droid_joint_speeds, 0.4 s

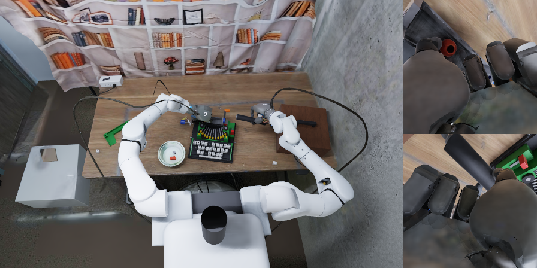R joints -62 -68 1 -133 -23 -28 46, 504 -262 200, 1 12 -99, -98 19 1, 27, tips -47 -147 233, -47 -183 233, -14 -138 140, 5 -143 133, 20 -150 124. L joints -20 27 95 -61 89 -38 34, 600 0 82, 53 1 -85, 2 -100 0, 36, tips -68 145 222, -67 190 221, -32 150 130, -9 154 129, 2 168 111. Camera -173 44 1332, 47 -2 -88, -6 -100 -1

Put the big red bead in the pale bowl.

[0.00, 0.00, 0.00, 0.00, 0.00, 0.00, 0.00, 0.79, 0.000, 0.000, 0.000, 0.000, 0.000, 0.000, 0.000, 0.000, 0.000, 0.000, 0.000, 0.000, 0.000, 0.000, 0.000, 0.01, 0.02, 0.00, -0.03, 0.00, 0.02, -0.02, 0.83, 0.009, 0.017, -0.006, 0.007, -0.015, -0.004, 0.000, 0.000, 0.000, 0.000, 0.000, 0.000, 0.000, 0.000, 0.000]
